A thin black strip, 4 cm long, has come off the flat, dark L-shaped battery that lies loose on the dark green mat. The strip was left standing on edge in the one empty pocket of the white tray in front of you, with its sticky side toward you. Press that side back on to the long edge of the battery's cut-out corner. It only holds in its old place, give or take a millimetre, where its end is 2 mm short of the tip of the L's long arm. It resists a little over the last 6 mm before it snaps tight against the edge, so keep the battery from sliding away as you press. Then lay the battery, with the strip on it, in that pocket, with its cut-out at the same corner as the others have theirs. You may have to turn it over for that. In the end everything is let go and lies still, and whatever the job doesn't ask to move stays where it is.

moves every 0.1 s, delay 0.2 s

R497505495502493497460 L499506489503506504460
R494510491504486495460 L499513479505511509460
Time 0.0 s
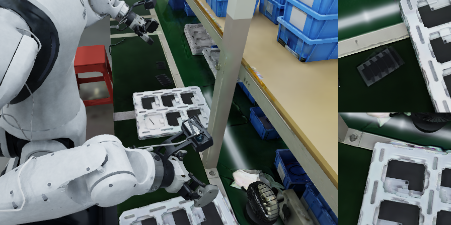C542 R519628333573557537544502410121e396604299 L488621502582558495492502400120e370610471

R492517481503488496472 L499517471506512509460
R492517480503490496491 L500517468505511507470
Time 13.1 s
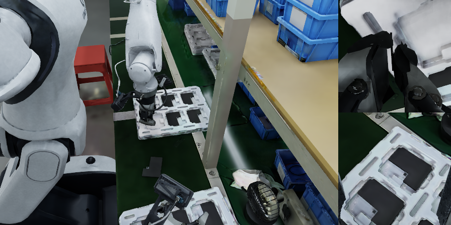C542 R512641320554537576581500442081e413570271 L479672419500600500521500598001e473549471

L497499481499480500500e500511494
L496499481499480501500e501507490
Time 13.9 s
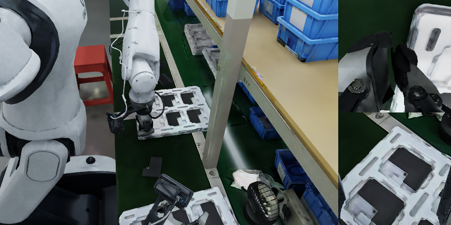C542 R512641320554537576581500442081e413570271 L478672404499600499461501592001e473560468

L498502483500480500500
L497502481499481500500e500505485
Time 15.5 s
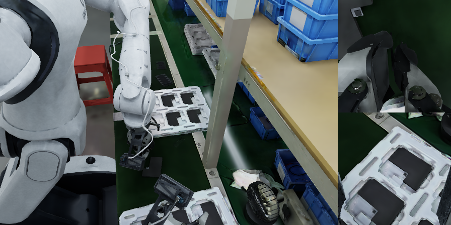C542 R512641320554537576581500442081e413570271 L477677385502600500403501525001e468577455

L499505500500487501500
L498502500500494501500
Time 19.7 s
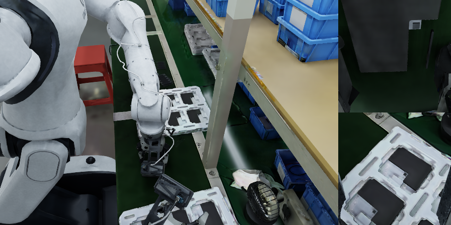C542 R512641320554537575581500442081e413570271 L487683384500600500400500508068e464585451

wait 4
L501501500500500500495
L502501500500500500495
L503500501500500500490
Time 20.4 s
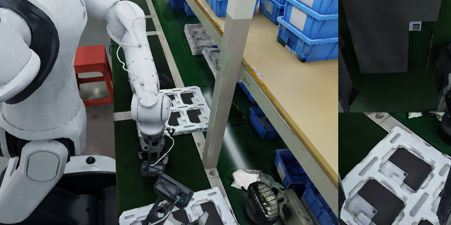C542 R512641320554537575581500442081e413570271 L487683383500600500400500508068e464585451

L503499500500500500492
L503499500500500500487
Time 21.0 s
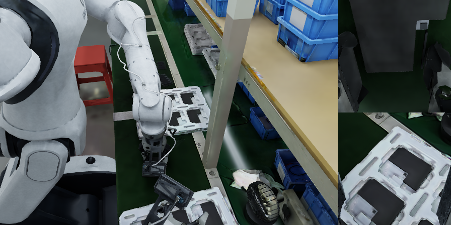C542 R512641320554537575581500442081e413570271 L488683383501600500400501508050e464585451

L501500500500500500460e498504501
L500500500500500500461e498504501
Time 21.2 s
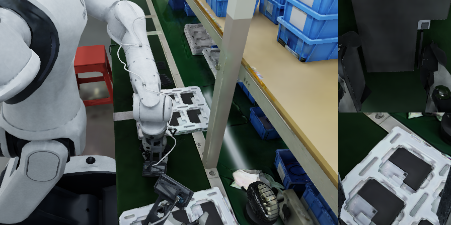C542 R512641320554537575581500442081e413570271 L489683383501600500400501508042e464585450

L500500499500499500461
L501500500500500500461
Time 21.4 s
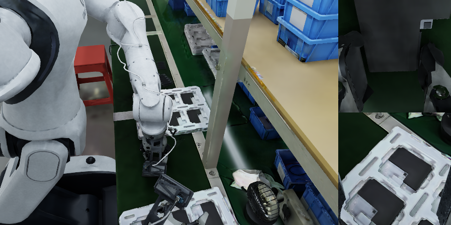C542 R512641320554537575581500442081e413570271 L489683383501600500400501508040e463585450

hold
hold
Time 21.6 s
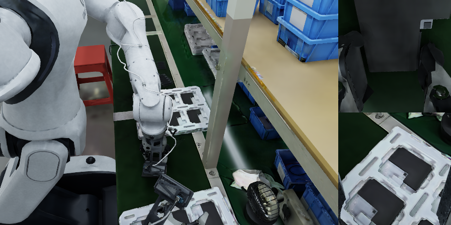C542 R512641320554537575581500442081e413570271 L489683383501600500400501508040e463585450

hold
hold
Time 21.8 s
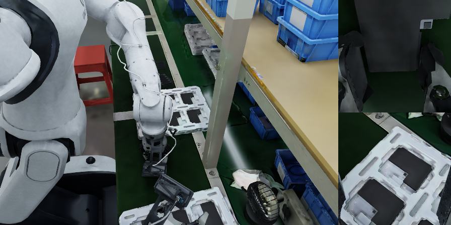C542 R512641320554537575581500442081e413570271 L489683383501600500400501508040e463585450

hold
L500493500
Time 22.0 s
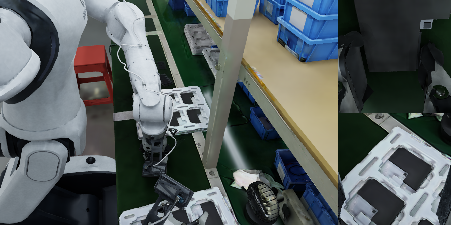C542 R512641320554537575581500442081e413570271 L489683383501600500400501508040e463585451

L500486500
L500485499500508499490
L500489500500516498490
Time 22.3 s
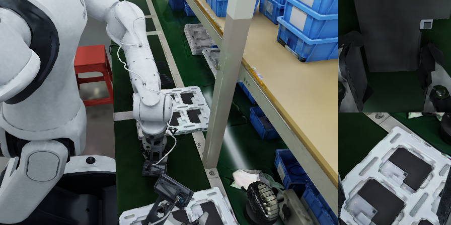C542 R512641320554537575581500442081e413570271 L489682384501600500400500508040e463585451

L500490503500520498490
L500490506500520498490
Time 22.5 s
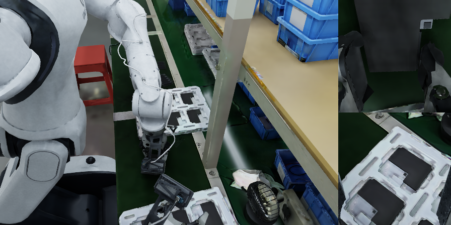C542 R512641320554537575581500442081e413570271 L489679383501600500401501515040e465583452

L500490509500520498490
L498491510500520498490e504494515
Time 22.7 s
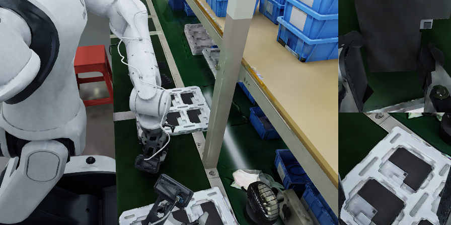C542 R512641320554537575581500442081e413570271 L488677383502600500403502526040e466582453

L498492511500519498490e503495516
L497492510500519498490
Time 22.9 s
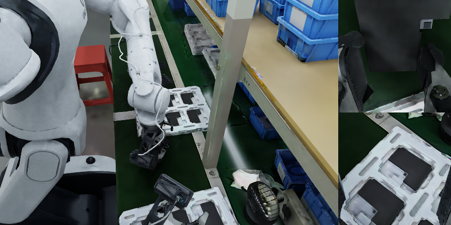C542 R512641320554537575581500442081e413570271 L489675386504600499410504543040e467579456

L498493511500520498490
L498495513500520498490
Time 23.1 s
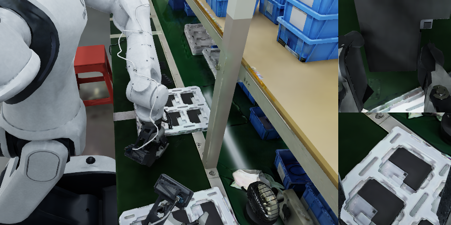C542 R512641320554537575581500442081e413570271 L488673387505600498417505555040e468578459

L498495514501519498490
L497495514501519498490e509476508
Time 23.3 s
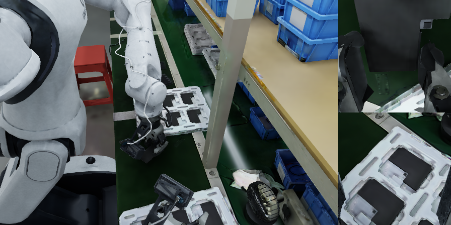C542 R512641320554537575581500442081e413570271 L488672389506600498424506564040e468577461

L497496513500520498490e509472506
L500496516501520497490
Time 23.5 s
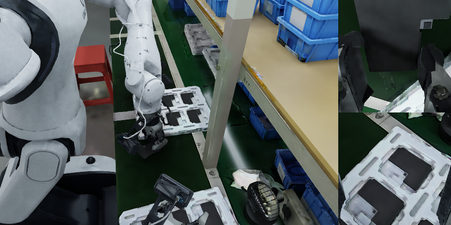C542 R512641320554537575581500442081e413570271 L487671392507600496436507576040e470573465

L498497516501520498490
L497498515501520499490e506473503
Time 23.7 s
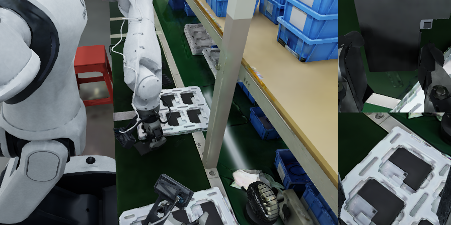C542 R512641320554537575581500442081e413570271 L487670394509599495448509585040e471568466

L497498515501519499490e507468498
L500497516502520497490
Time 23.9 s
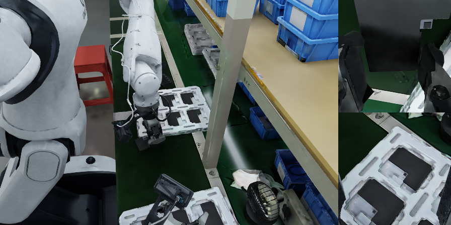C542 R512641320554537575581500442081e413570271 L486670397509599493461510591040e472564468

L498498516501520498490
L496498515501519498490
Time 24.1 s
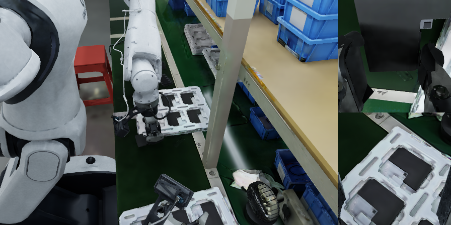C542 R512641320554537575581500442081e413570271 L486669399509599493474510596040e473558467

L498498517501519498490e503469492
L497499516501520498490e502469490
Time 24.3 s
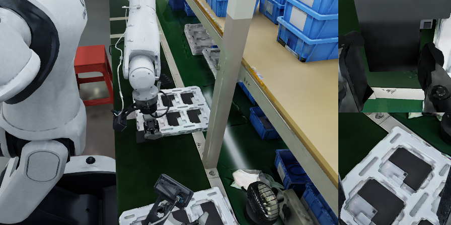C542 R512641320554537575581500442081e413570271 L485669401510599491485510598040e474555468

L500499518502520497490
L497500517502519499490
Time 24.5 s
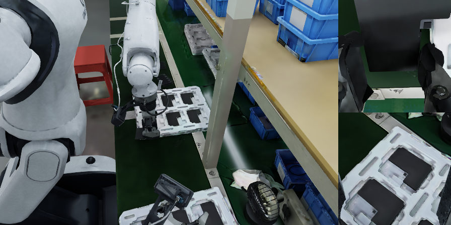C542 R512641320554537575581500442081e413570271 L485669404510599489503511599040e474549467

L496499516501519499490
L497499516501519498490
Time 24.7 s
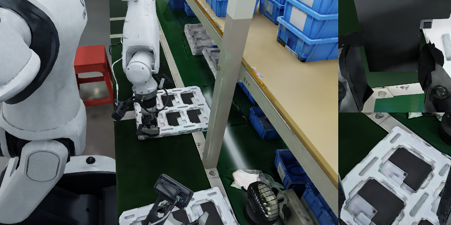C542 R512641320554537575581500442081e413570271 L485669407510599489517510598040e474544466

L497500517501519498490
L497501516501520498490
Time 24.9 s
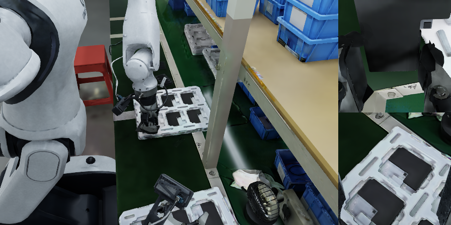C542 R512641320554537575581500442081e413570271 L484668409510599487528509596040e474542465

L497501517502520498490
L496501516502519499490
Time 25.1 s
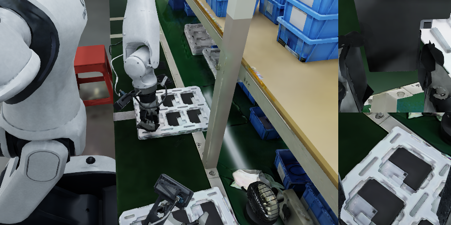C542 R512641320554537575581500442081e413570271 L484668412510598486545509589040e474538465

L497501516501519499490
L497501517501519498490
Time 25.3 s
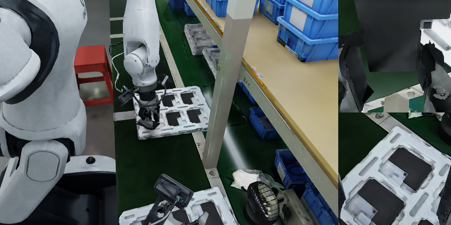C542 R512641320554537575581500442081e413570271 L483668415509598485557507582040e473536464

L497502517501519498490
L497502516501519499490
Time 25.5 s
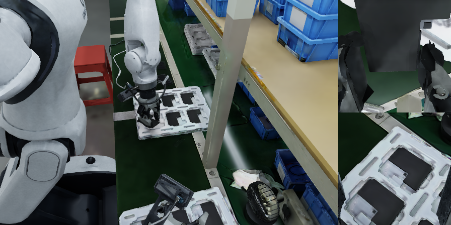C542 R512641320554537575581500442081e413570271 L483669418508598484568507573040e473534463

L498503516501518498490e499497501
L498503514501516498490e500499503
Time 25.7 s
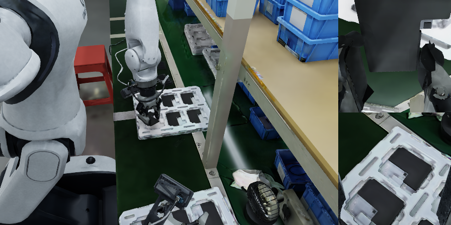C542 R512641320554537575581500442081e413570271 L482669420507598483576506565040e473533462

L496502510501511500490
L497503508501509500490
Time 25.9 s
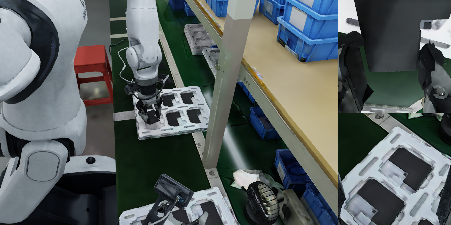C542 R512641320554537575581500442081e413570271 L482669423507598482586503551040e473532462

L499503508501510499490
L499503508501510499490
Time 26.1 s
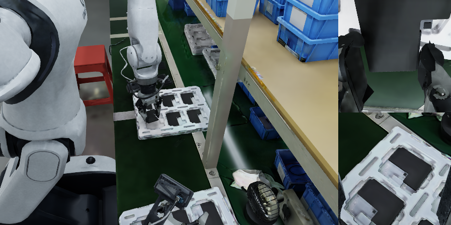C542 R512641320554537575581500442081e413570271 L481670425505598482590503544040e473532462

L500503507500508499490
L500504506500512499490
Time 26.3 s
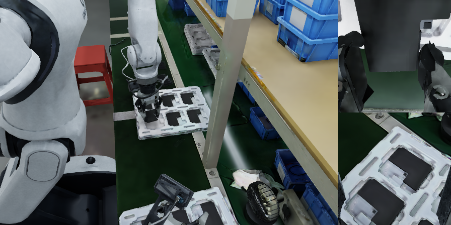C542 R512641320554537575581500442081e413570271 L481671426505598482593503537040e473532461

L500505505501518498490
L500503504501511499490e500499483
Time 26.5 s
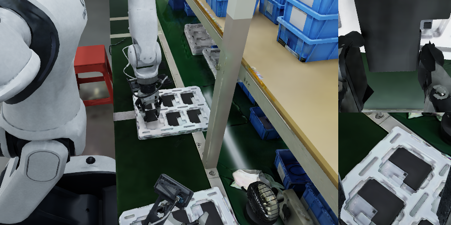C542 R512641320554537575581500442081e413570271 L481671427504598481595502530040e473532460

L500501503e499498489
L501500503
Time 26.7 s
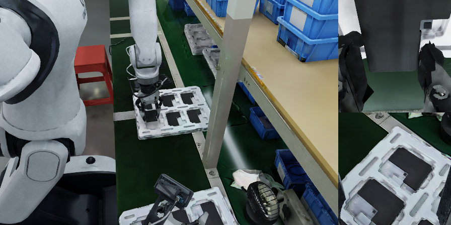C542 R512641320554537575581500442081e413570271 L481672428503598481598501519040e473532458

L501500502
L501500502
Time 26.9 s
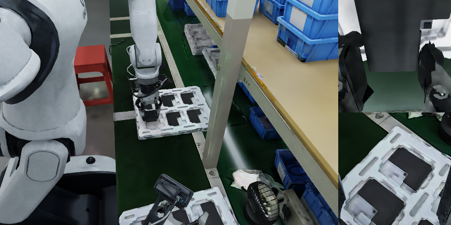C542 R512641320554537575581500442081e413570271 L481672428503598481598501518040e473531456

L501500502
hold
hold
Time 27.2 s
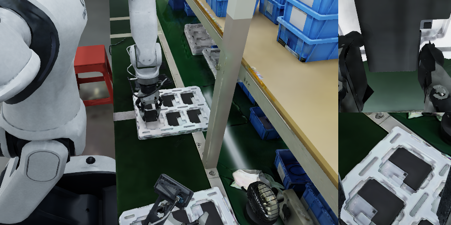C542 R512641320554537575581500442081e413570271 L481672428503598481598501518040e473531456

hold
L500504501
L500508501
L499510500
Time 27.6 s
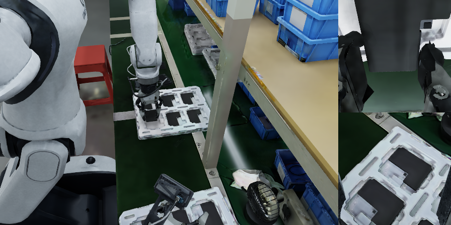C542 R512641320554537575581500442081e413570271 L481672428503598481598501518040e473531456

L499509499e501508492
L499508500501500500490e501506491
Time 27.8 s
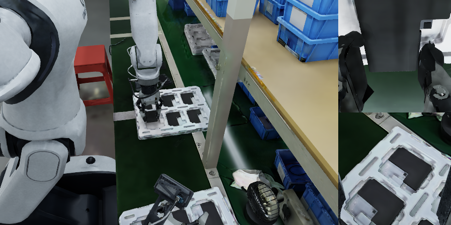C542 R512641320554537575581500442081e413570271 L481674429503598481598501519040e473533456

L499507501
L499505500
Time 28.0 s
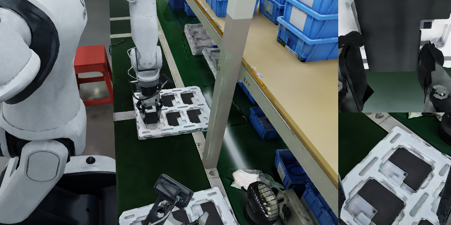C542 R512641320554537575581500442081e413570271 L481675428503598481598501519040e473534455

L499505500
L499506500
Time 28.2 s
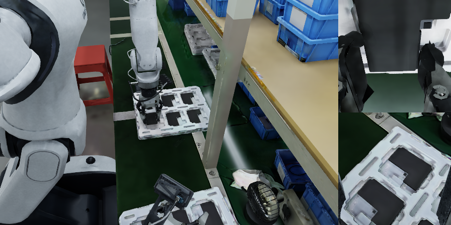C542 R512641320554537575581500442081e413570271 L481676429503598482598501518040e473535454

L499506500
L499504500
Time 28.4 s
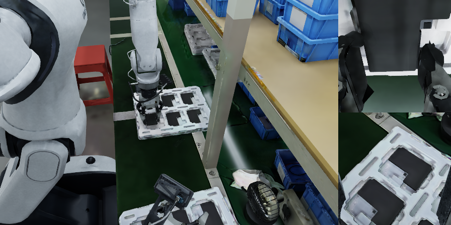C542 R512641320554537575581500442081e413570271 L481677429503598482598500519040e473536453

hold
hold
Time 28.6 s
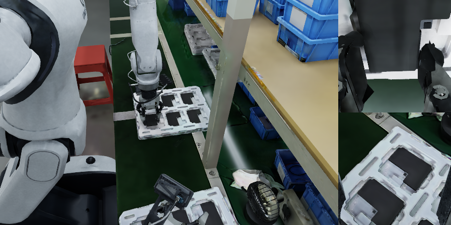C542 R512641320554537575581500442081e413570271 L481678429503598482598501519040e474537453

hold
L500500500500500500514
